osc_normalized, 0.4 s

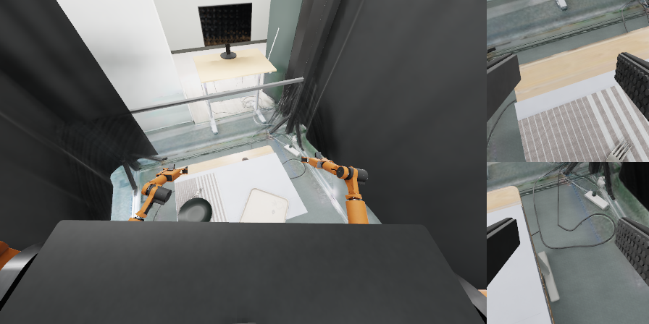R 608 -398 223, 72 1 -69, -1 -100 -3, 73. L 549 383 187, 74 -1 -68, -2 -100 0, 72. Base. Camera 56 -1 986, 56 0 -83, 1 -100 1

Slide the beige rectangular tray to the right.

[0.004, -0.004, -0.071, 0.000, 0.000, 0.000, -1.00, 0.001, -0.003, -0.077, -0.001, 0.001, -0.005, -0.99, 0.000, 0.000, 0.000]
